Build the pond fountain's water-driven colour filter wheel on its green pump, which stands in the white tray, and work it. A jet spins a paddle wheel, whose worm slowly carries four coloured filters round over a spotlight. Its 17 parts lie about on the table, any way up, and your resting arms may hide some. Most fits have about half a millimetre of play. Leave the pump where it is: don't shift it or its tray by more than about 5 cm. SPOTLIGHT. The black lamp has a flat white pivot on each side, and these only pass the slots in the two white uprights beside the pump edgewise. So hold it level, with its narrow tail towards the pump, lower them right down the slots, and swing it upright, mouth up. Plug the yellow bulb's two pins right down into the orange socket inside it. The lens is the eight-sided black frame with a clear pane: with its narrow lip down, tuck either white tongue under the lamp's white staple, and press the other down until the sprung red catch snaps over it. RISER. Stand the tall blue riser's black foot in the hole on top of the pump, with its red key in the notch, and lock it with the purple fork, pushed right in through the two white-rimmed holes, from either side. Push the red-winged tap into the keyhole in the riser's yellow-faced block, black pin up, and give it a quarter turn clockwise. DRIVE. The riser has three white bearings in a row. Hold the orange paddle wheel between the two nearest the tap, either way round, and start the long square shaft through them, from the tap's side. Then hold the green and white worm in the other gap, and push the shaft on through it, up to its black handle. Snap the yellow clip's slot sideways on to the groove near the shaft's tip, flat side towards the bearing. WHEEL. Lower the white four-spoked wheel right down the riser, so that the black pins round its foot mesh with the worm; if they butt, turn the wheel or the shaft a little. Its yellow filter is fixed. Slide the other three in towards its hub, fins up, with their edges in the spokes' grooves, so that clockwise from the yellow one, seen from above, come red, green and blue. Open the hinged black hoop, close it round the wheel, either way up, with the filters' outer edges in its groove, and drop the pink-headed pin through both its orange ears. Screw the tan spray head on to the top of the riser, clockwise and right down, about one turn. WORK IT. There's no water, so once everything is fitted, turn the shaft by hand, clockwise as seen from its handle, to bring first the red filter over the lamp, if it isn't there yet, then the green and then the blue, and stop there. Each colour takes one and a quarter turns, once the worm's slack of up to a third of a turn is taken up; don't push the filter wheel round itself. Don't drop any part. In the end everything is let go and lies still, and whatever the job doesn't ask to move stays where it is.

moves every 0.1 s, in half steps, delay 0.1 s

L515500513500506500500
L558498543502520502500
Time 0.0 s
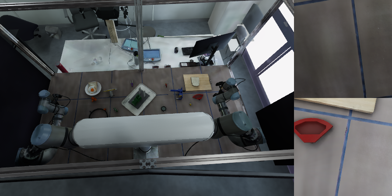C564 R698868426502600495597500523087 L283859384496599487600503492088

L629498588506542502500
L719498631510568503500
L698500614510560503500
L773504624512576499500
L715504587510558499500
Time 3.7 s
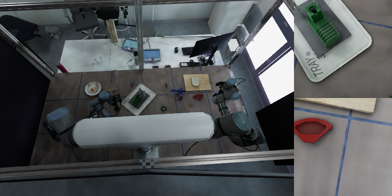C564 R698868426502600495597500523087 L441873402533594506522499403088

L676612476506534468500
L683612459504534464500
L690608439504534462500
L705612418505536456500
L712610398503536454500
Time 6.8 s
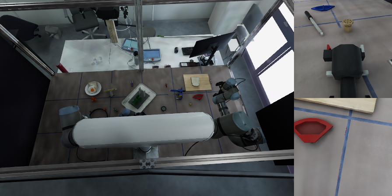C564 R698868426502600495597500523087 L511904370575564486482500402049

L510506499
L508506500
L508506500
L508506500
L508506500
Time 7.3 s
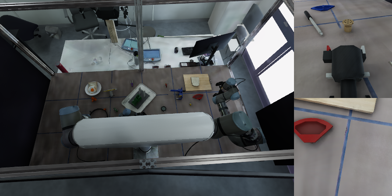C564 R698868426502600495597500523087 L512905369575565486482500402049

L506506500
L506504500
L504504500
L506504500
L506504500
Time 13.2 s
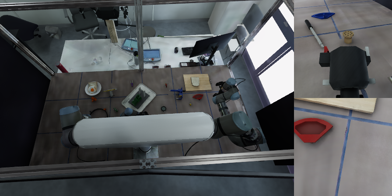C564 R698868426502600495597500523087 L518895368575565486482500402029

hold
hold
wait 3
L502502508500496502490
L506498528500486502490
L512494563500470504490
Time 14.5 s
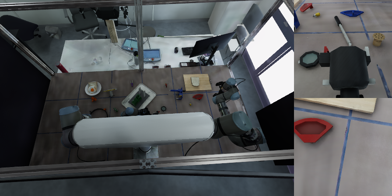C564 R698868426502600495597500523087 L520892387573567511516499401029

L483406729505382486490
L467390728507382480490
L453376718512384473490
L442368699514390469490
L438366675518400467490
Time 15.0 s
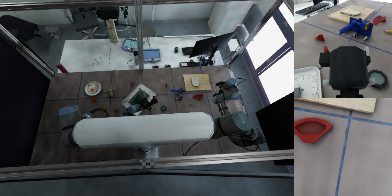C564 R698868426502600495597500523087 L516878421558561554569498428029

L439372645518414467490
L445388613518432471490
L457414580513450477490
L473442551509468484490
L484464529507482490490
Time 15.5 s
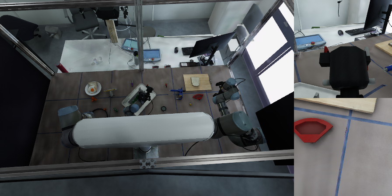C564 R698868426502600495597500523087 L507862440540548578591490460029

L493478516504490496490
L498486508
L500492504
L502494502
L502496500
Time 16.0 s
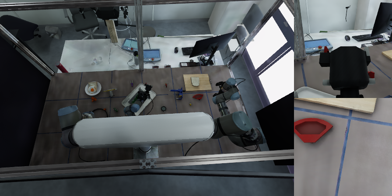C564 R698868426502600495597500523087 L506860441537547580592490463029

L502496500
hold
hold
hold
hold
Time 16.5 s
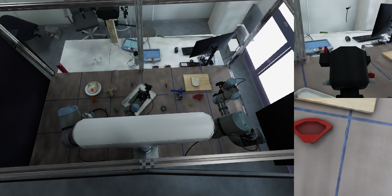C564 R698868426502600495597500523087 L507859441537546580592490463029

hold
R500486500500500500486
R500472500500500500486
R500442500500500500486
R500416502
R500396502500500500495
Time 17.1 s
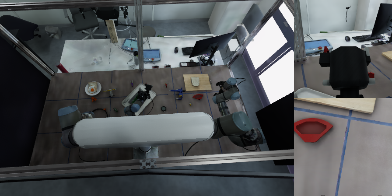C564 R698864426502600494597500523073 L507859441537546580592490463029

R500382502
R500406500
R500434500
R500460500
R500480500
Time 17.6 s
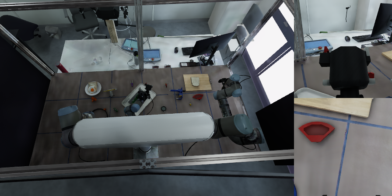C564 R697850426502600494597500523074 L507859441537546580592490463029

R500490500
R500494500
hold
hold
hold
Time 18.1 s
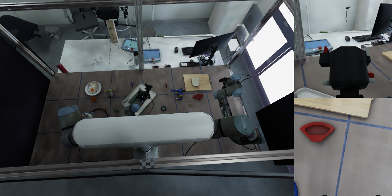C564 R697849426502600494597500523074 L507859441538546580592490463029

R490504499500502502500
R462510496493506510500
R418520489487514521500
R365530482476524533500
R313534475465536544500
R267534468455548553500
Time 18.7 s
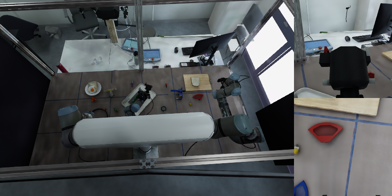C564 R687851425492599488598510517074 L507859441537546580592490463029

R231526468446560559500
R285518475457548546500
R269508478451556547500
R258500486447562545500
R236492493439570549500
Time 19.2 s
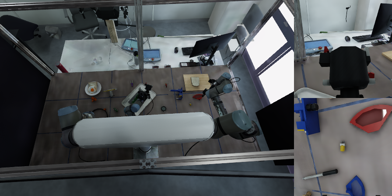C564 R651854421461588472592536485074 L507859441537546580592490463029

R290492498450558537500
R287490506448560535500
R297488516448562531500
R298488522446564529500
R310490527448562527500
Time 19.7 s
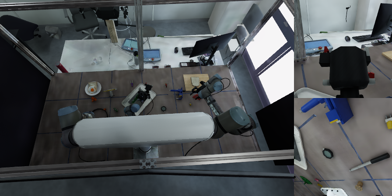C564 R614852421433566468570543442074 L507859441537546580592490463029

R340494527455554521500
R380498523465542516500
R423500516477528511500
R455502509486516505500
R478502505492508504500
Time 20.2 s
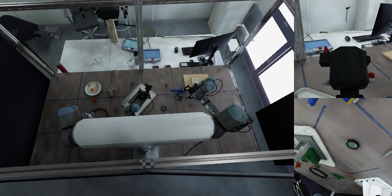C564 R598851424422556472553537424074 L507859441537546580592490463029

R490502503
R496504502
R498504500
R500504500
hold
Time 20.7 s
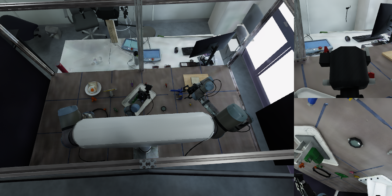C564 R596851425421554472552536422074 L507859441537546580592490463029

hold
R496500500498502500500
R484498505494508500500
R463496514484516501500
R439492522474526500500
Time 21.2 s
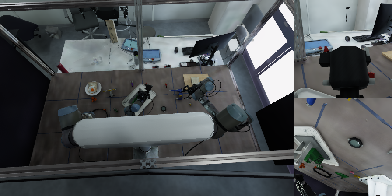C564 R595851425420554473550534420074 L507859441537546580592490463029

R410488533462534502500
R387486543450544503500
R367484550440552504500
R350484557429558508500
R338482563421562509500
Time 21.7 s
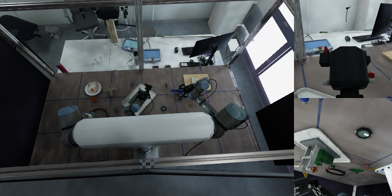C564 R580850431414547479531514406074 L507859441537546580592490463029

R328484566413566511500
R324484568409566511500
R322486568405566512500
R324488566403566512500
R330490562405564514500
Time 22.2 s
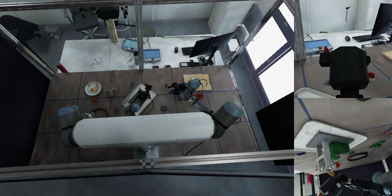C564 R552847441406533493495464407074 L507859441537546580592490463029

R338492557407562515500
R351494551413558517500
R365496546419552517500
R382498539427546516500
R400498532437538514500
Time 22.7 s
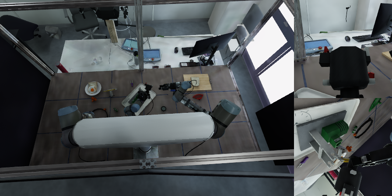C564 R531847448404526506477429433074 L507859441537546580592490463029

R420500525449530511500
R443500517463522508500
R463498512478514505500
R478498507488508503500
R488498503494504502500
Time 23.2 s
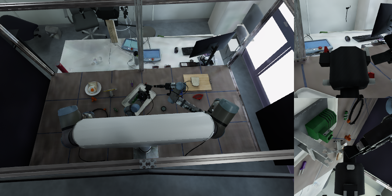C564 R522847452404523514473415454074 L507859441537546580592490463029

R494498502
R496498502
hold
hold
hold
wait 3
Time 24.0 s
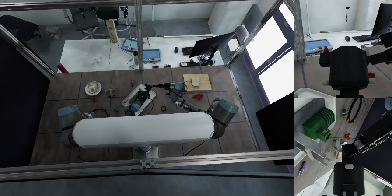C564 R520847452404523514473415455074 L507859441537546580592490463029

R496502502
R490502501
R486504503
R482506505
R478508505
R478508505
R482506505
R482506503
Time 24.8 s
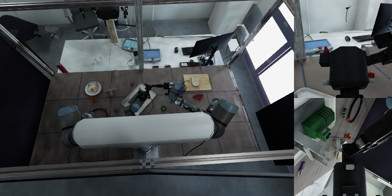C564 R518847453404523514473415455074 L507859441537546580592490463029

R484504503
R484504503
R486504501
R486504501
R488504501
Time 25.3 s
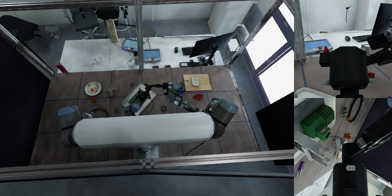C564 R516848453404523514473415455074 L507859441537546580592490463029

R488504501
R490504501
R490504501
R490504499
R492504500
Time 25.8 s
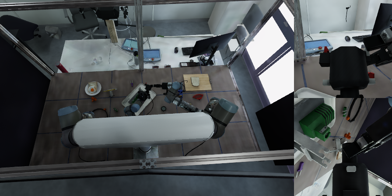C564 R514848453404523514473415455074 L507859441537546580592490463029

R492504500
R492502500
R492502500
R492502500
R492502502
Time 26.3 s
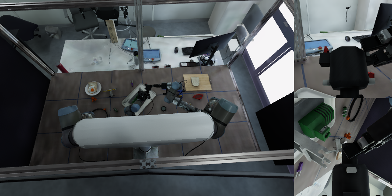C564 R513849454404523514473415455074 L507859441537546580592490463029

R492504502
R492504502
R492504500
R494502500
R496502500
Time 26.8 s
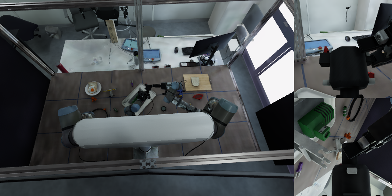C564 R512849454404523514473415455074 L507859441537546580592490463029

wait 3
R496500500
R494500500
R492500500502500502500
R492502500
R494502500
R494502502
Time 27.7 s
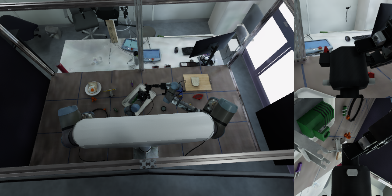C564 R511849454404523514473415454074 L507859441537546580592490463029

R494500502
R492500502
R492500502
R492500502
R494500500
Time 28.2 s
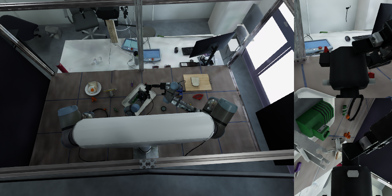C564 R509849454404522514474415454074 L507859441537546580592490463029

R494502500
R494502500
R494502502
R494502502
R494502502
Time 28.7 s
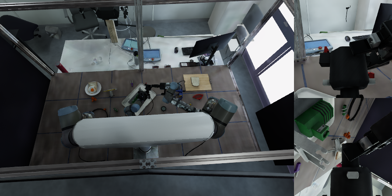C564 R508850454404522514474415454074 L507859441537546580592490463029

hold
hold
hold
hold
hold
R502498500500500500460
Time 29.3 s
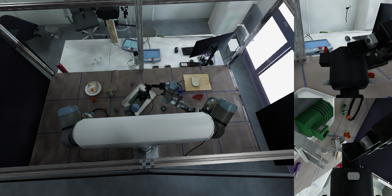C564 R508850454404522514474415454074 L507859441537546580592490463029

R502498500500500500460
R502498500500500500460
hold
R502498500500500500460
R502498500500500500460
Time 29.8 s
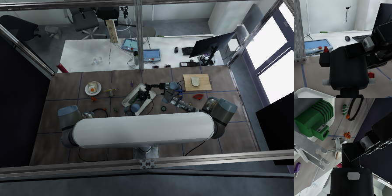C564 R508850454404522514474415454061 L507859441537546580592490463029

R500500500500500500460
R500500500500500500460
hold
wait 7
L500502500500500500514
L500502500500500500512
